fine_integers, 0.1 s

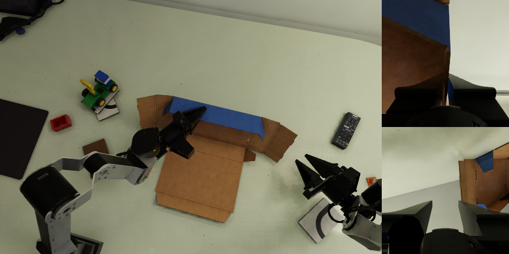R 384 -272 78, 65 70 -30, -63 72 29, 40. L 434 41 154, 82 -58 0, 1 2 100, 3. Camera 155 0 771, 34 9 -94, 24 -97 -1
38363,-27216,7764,-4848,18886,7669,3971,43412,4076,15402,14270,7597,7313,278

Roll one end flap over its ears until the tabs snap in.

38374,-27215,7781,-4847,18887,7668,3990,41135,3980,14376,14578,7790,7024,0
